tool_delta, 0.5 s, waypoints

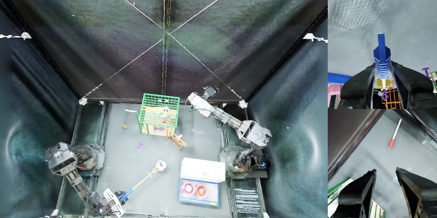R 249 1022 511, 34 89 30, 66 0 -75, 30. L -191 1164 18, 39 87 32, -64 1 76, 20. Camera 1234, 2 90 44, 100 -2 0

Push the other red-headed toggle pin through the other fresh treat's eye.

R497518587487501522501 L498500502500500501480
